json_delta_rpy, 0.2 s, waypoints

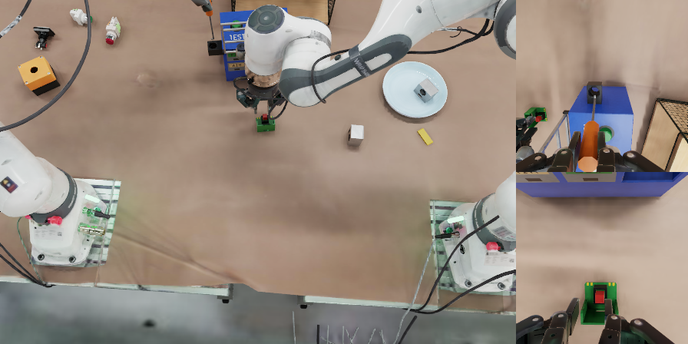R 284 38 71, 0 -1 -100, 14 -99 1, 29. L 461 184 266, -6 -23 -97, 98 16 -10, 18. Camera -250 19 1061, 34 2 -94, 6 -100 0

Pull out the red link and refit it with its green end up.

{"right": {"position": {"x": -1.0, "y": -1.0, "z": -2.0}, "rotation": {"roll": 0.0, "pitch": 0.1, "yaw": 0.0}, "grip": 0.36}, "left": {"position": {"x": -1.1, "y": 0.8, "z": -0.4}, "rotation": {"roll": 0.0, "pitch": -0.1, "yaw": 0.0}, "grip": 0.00}}
